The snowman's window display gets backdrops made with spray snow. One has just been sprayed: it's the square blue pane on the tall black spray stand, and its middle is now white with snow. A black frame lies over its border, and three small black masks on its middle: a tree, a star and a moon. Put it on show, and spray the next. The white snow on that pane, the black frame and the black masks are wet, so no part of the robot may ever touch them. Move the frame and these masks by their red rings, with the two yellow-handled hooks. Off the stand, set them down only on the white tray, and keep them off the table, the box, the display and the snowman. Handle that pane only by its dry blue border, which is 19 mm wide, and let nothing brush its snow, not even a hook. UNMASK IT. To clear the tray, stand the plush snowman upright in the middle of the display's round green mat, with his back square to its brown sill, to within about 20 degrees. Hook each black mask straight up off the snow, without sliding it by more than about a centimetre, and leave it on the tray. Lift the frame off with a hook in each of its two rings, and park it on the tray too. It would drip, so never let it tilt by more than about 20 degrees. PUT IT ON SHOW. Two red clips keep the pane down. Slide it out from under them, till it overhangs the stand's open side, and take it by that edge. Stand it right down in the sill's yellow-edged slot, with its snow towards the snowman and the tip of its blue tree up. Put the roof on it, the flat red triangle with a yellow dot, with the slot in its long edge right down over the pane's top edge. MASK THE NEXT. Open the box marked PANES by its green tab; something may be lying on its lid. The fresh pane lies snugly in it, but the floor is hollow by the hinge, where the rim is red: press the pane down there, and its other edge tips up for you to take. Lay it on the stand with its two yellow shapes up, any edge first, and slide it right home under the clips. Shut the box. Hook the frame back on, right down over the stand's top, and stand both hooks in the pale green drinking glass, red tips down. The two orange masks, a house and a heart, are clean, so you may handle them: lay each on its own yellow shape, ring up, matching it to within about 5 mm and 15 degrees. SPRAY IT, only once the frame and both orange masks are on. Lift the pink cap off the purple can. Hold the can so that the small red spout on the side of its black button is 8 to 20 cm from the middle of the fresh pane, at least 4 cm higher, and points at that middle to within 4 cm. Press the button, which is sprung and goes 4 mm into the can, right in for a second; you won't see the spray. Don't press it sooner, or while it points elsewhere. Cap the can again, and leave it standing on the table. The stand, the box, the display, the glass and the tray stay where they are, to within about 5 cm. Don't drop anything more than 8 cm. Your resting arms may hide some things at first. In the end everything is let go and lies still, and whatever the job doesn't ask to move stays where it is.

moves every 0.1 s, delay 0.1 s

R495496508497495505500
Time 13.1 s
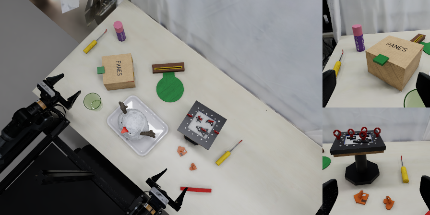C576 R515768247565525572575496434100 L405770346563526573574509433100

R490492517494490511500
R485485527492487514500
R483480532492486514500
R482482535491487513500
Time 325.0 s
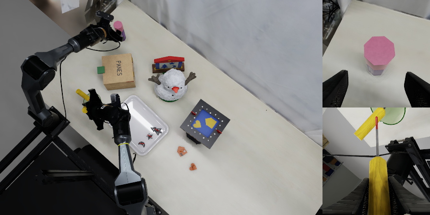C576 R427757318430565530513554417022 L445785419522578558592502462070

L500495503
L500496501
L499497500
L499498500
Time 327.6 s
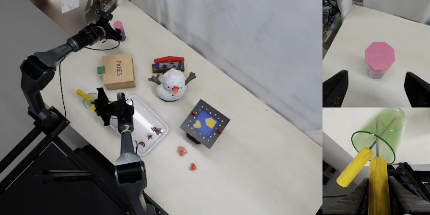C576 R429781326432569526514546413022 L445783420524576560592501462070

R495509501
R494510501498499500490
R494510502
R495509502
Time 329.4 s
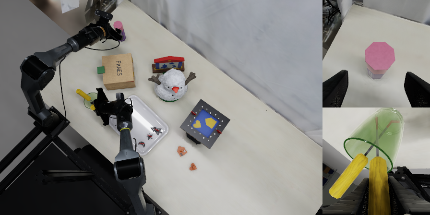C576 R427786327432569524515545412024 L445783420524576560592501462070

R500500500500500500518
hold
hold
hold
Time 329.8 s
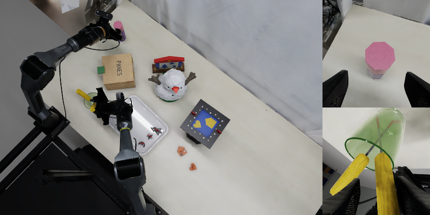C576 R427786327432569524514545412045 L445783420524576560592501462070

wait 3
R512490496
R523480492
R532477489501501498500
R539478487503501496500
R541492487505502491500
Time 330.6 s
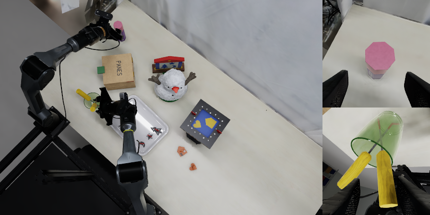C576 R433781326433569526514546412045 L445783420524576560592501462070

R543504487508503487500
R536509490508503488500
R538510493510504486486
R542510493511504485486
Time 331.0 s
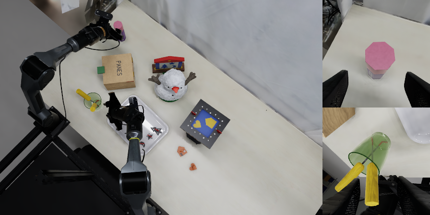C576 R446782321443575533517550415038 L445783420524576560592501462070

R539508494510504486493
R541508493510504486500
R542508492510504485500
R538507492509504486500
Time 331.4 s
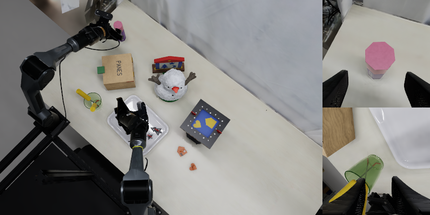C576 R458785318456579543521556420031 L445783420524576560592501462070

R540506492509504484500
R543506490509504483500
R538504491508504485500
R539504489509504484500
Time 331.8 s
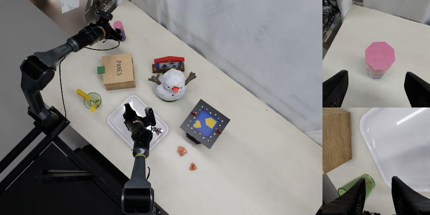C576 R469787314470581551527558423031 L445783420524576560592501462070

R541504488509504483500
R535503490508503485500
R537502488508503483500
R540501485508503481500
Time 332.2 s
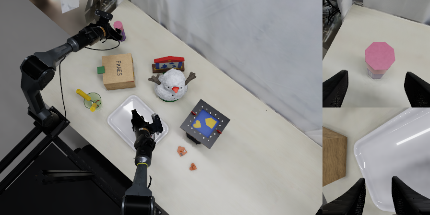C576 R479789310485580558533559427031 L445783420524576560592501462070

R533500488507503484500
R534500486507504484500
R537500483507504482500
R531499486505504485500
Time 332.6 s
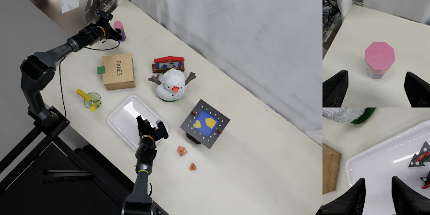C576 R489791305501577563542557429031 L445783420524576560592501462070

R532500485504504483500
R534500481503505480500
R529500483502505483500
R531502480501506483500
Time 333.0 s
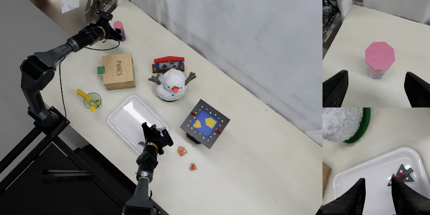C576 R499792299518573566548552429031 L445783420524576560592501462070

R532503477500506481500
R525502482500504485500
R526503481497505484500
R529505478495507483500
